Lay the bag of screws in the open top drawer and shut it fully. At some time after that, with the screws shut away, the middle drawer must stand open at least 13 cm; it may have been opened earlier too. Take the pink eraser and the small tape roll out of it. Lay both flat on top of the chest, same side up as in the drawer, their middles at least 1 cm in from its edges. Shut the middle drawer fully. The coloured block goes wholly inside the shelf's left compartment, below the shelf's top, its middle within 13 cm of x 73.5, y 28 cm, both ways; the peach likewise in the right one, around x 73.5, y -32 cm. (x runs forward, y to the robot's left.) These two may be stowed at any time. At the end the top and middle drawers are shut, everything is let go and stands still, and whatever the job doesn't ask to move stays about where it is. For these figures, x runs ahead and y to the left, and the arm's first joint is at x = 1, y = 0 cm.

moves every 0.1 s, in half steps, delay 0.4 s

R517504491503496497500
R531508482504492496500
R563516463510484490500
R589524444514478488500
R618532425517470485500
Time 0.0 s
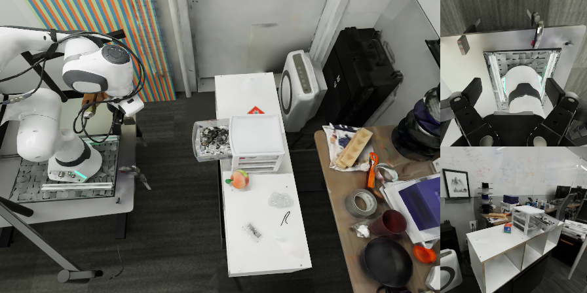C563 R407723381472596496504497400084e311627364

R638536413521466484500
R652538407521462484500
R659540402521462484500
R661542399519460483500
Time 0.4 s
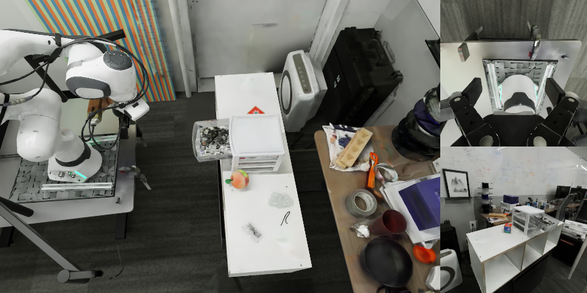C563 R414726378478598500510502401084e315625363

R664542399519460483500
R664544402519460483500
R667542408521460481500
R670544413521460481500
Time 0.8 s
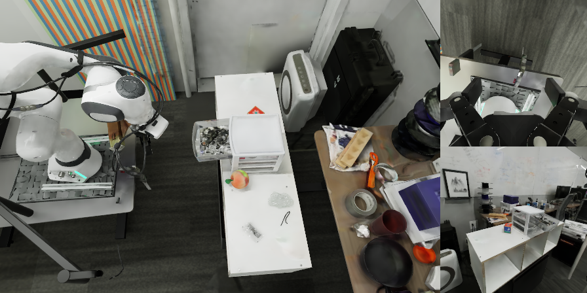C563 R434731366488599509528512405084e331619362

R673544413522460480500
R674546412522458480500
R679548410521458478500
R679552419521456478500
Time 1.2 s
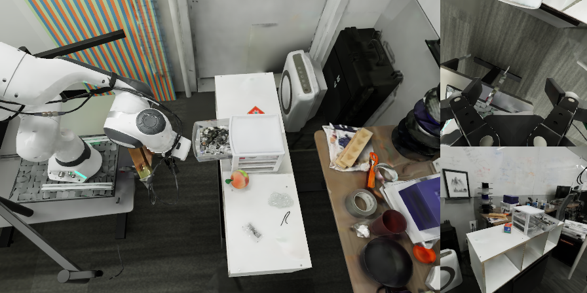C563 R455737352495598518546518413084e353616360

R678556426523454478500
R677560450526452478500
R677564470528452477500
R660562500526456478500
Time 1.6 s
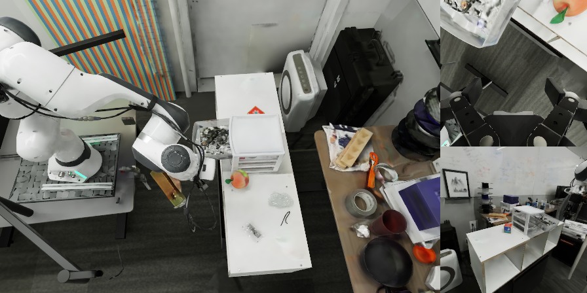C563 R477742340503596528563520425084e378620360

R641558523525460480500
R608544534521468484500
R584530536515476487500
R556510523512484490500
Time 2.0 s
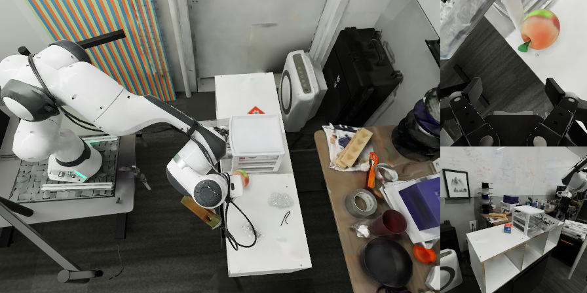C563 R499751333506592540579520443084e401633357

R536496512510490493500
R520488502508494494500
R514484497507496496500
R511486500507496496500
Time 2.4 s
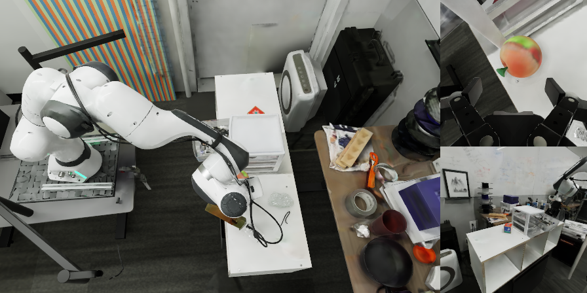C563 R513759338505588547588519456084e414645354

R510488501507496496500
R510492501506498497500
R506498500
hold
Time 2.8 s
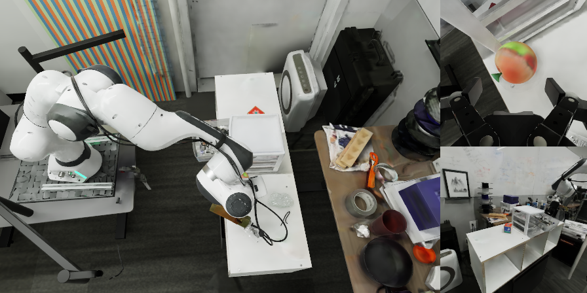C563 R515760339505588548589518458084e415647353

hold
hold
hold
hold
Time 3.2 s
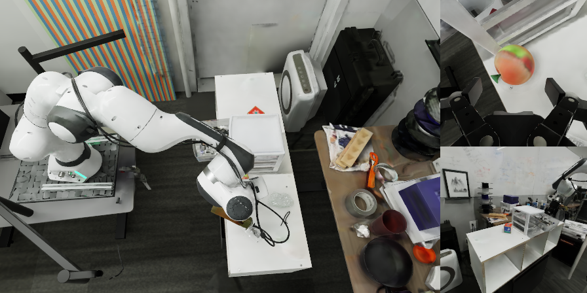C563 R516758339506586551590518460084e416647352

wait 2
R502514510
R506532520
R509552531
R512568536
R514570532
R512564528494502497500
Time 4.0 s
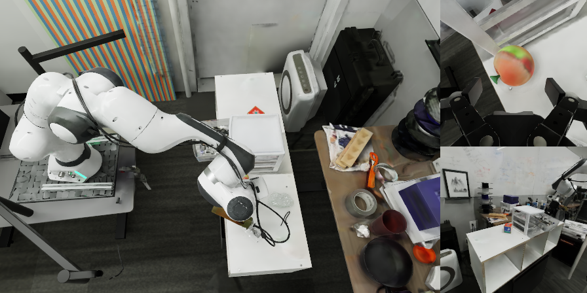C563 R517759339505586551590518460084e416648352

R509554522494502497500
R506544520494502497500
R505530513496502496500
R503518506494502494500
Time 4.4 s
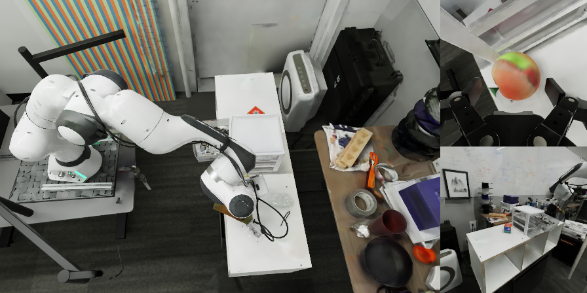C563 R517767345504585553590520461084e418651353

R503510500494502494500
R500506497494500497500
R499506499494500497460
R499506499494500497460
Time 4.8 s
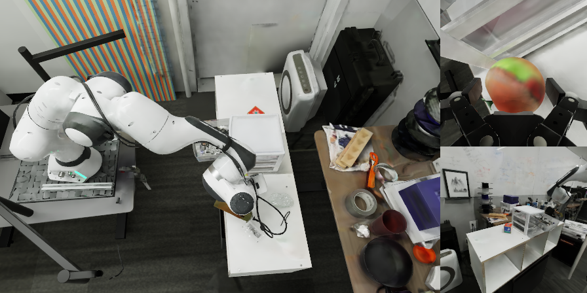C563 R518772348504585553590520460084e420654353

R499506499494502497460
R496506502496500499460
R493506502497500500460
R492506500497500500460
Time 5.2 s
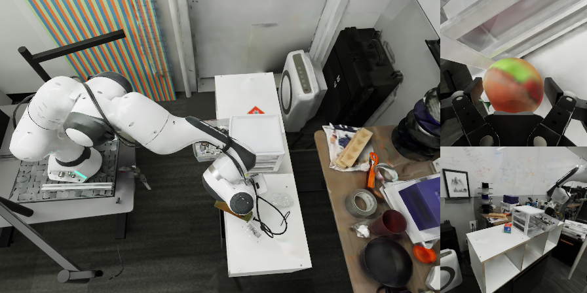C563 R518773348505585552590519460077e421654353

R492506500499500501460
R492506500
R492506500
R492506500
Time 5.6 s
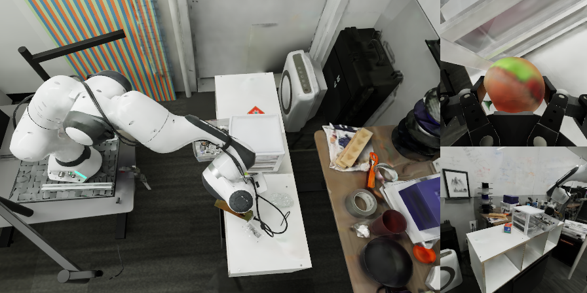C563 R519773348506586551590517460071e420653354

R493506499
R490494490
R487484482
R481466468
R478450457
R480444457
R485436464
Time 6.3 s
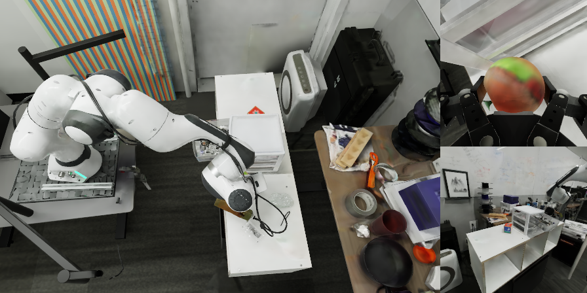C563 R519773348507586550590517459071e420653354

R488444478
R493454487
R493464493
R496470496
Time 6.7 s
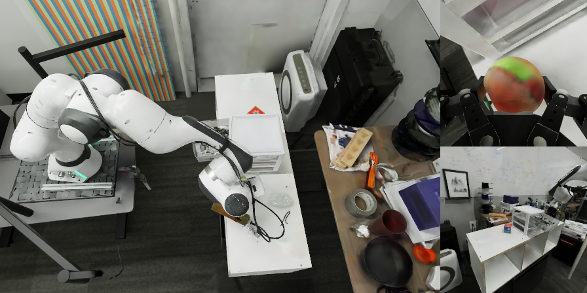C563 R516771343507587549589517458071e419651354

R496472496
R496470496
R500472494
R504478496
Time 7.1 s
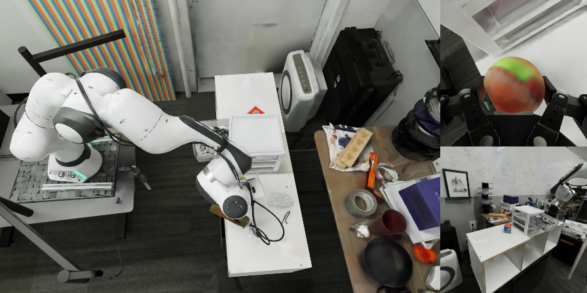C563 R516768341508587549589516458071e417649353

R507488498
R507498501
R506506503
R504508501
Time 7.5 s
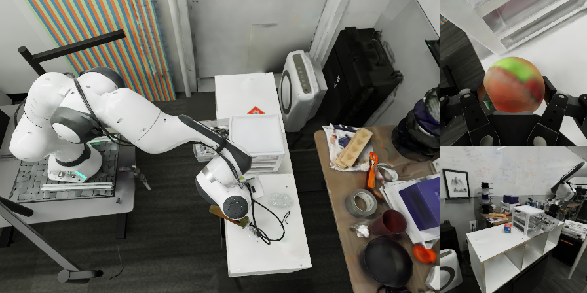C563 R514765341506586550590517460071e417648353

R504508501
R504508498
R504508498
R503506497
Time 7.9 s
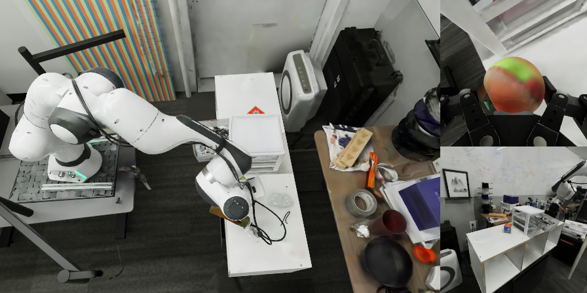C563 R515763341506586551590517461071e416648352

R503504497
R503502497
hold
hold
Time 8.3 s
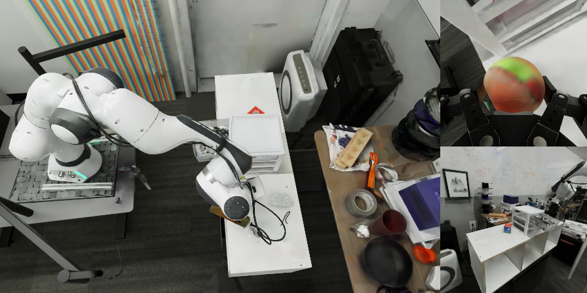C563 R515764341505586551590518460071e416648352

hold
hold
hold
R495498490497506500490
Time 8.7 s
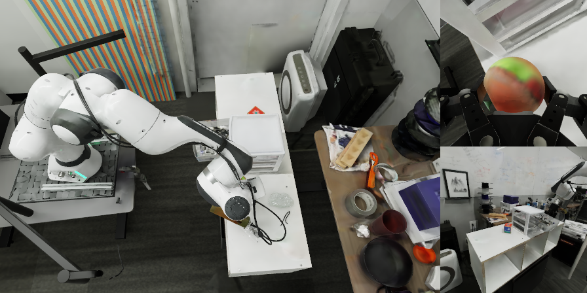C563 R515764341505586551590518460071e417649352

R491496483494512500490
R482494467489526500490
R473490453484536502490
R457484443479550502490
R446476438475558504490
R437470435473564502490
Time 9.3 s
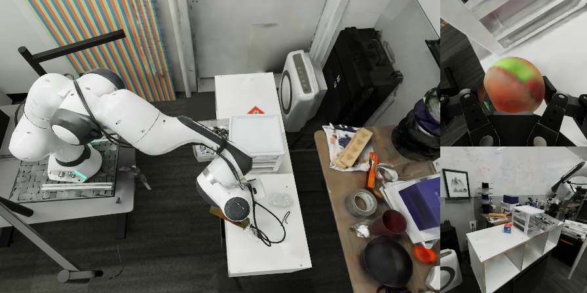C563 R515765339506587550588518457071e416648352

R432466435472566504490
R428468437472566504490
R426470435473566505490
R426472435473566505490
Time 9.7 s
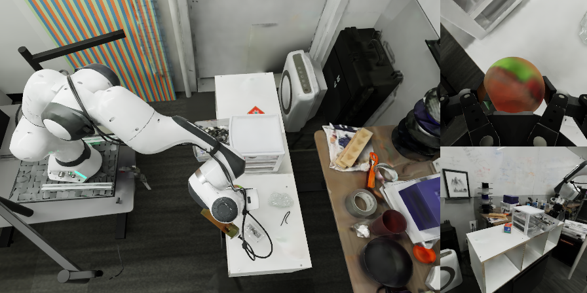C563 R513765328515591538575514436071e413644353

R426474433473566502490
R430478434473568502490
R433482437473568502490
R436490442473566502490
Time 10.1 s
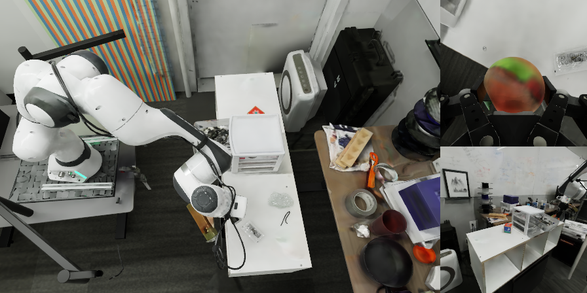C563 R507761315522596518550505413071e407637358

R442498448473566502490
R448508453473562502490
R454516456473560502490
R458548449477548498490
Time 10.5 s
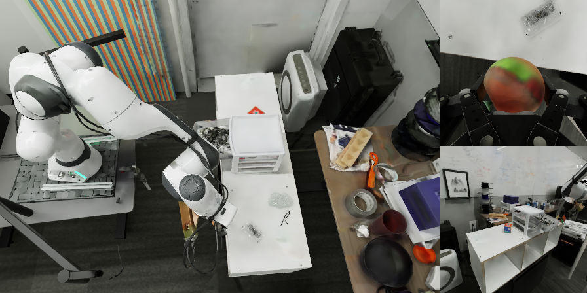C563 R499759303521598496518492402071e404634362

R459574439481536493490
R462616439487524490490
R466648446493516487490
R475670460495512485490
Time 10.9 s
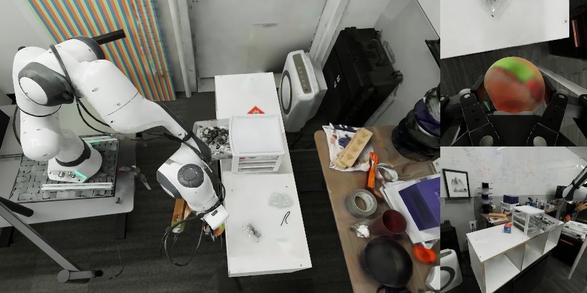C563 R493759295515597479488481403071e405635368

R481678468495506485490
R489676473495504485490
R495672473495504485490
R502670472495504485490
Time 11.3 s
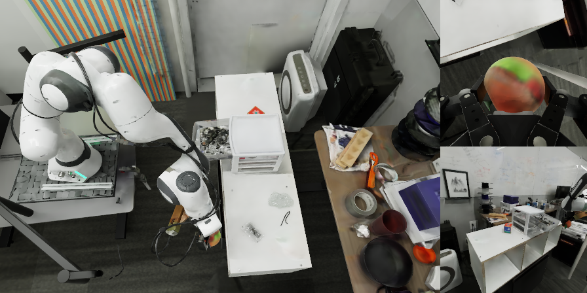C563 R489775288515595471474476406071e413643366

R505670472495504485490
R525668480497504480490
R546666489499504475490
R582644506505504463490
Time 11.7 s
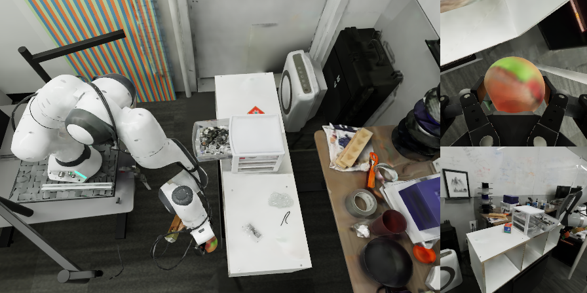C563 R486801287520593471470477407071e422658353

R609622518510506452490
R625594525514508447490
R629574523514508447490
R614554517510494460490
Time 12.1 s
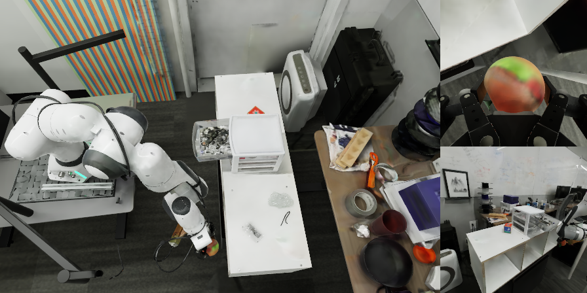C563 R489826287528592472465482408071e426678338

R601542516505478472490
R578532511501474482490
R560530510501474487490
R544532506498482493490
